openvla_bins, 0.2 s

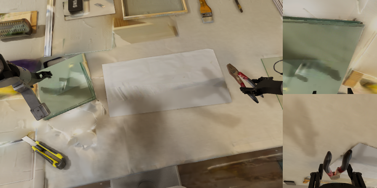R 410 -33 687, -27 -12 95, -85 50 -18, 53. L -407 -52 729, -15 2 99, -86 48 -14, 70. Camera 700, -1 -37 -93

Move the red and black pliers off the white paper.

146 135 134 128 134 141 42 128 128 128 128 128 128 255
